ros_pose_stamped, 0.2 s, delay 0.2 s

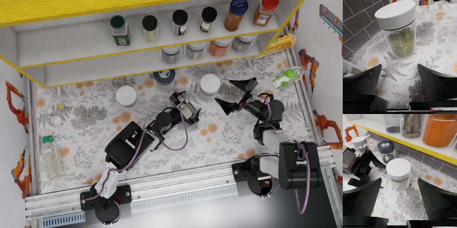R 312 -222 131, 75 67 -1, 67 -74 -6, 92. L 323 -102 26, 54 -84 -9, -84 -51 -19, 94. Camera 36 42 1130, 22 -4 -98, -18 -98 0
right_pose: {position: {x: 0.3117, y: -0.2222, z: 0.1312}, orientation: {x: -0.671, y: -0.234, z: -0.649, w: 0.271}}
right_gripper: {position: 0.0916}
left_pose: {position: {x: 0.3226, y: -0.1017, z: 0.0258}, orientation: {x: 0.610, y: -0.415, z: 0.621, w: 0.266}}
left_gripper: {position: 0.0937}

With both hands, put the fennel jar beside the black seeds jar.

right_pose: {position: {x: 0.3064, y: -0.2209, z: 0.1036}, orientation: {x: -0.693, y: -0.236, z: -0.622, w: 0.278}}
right_gripper: {position: 0.0908}
left_pose: {position: {x: 0.3201, y: -0.1166, z: 0.0457}, orientation: {x: 0.582, y: -0.402, z: 0.633, w: 0.314}}
left_gripper: {position: 0.0933}
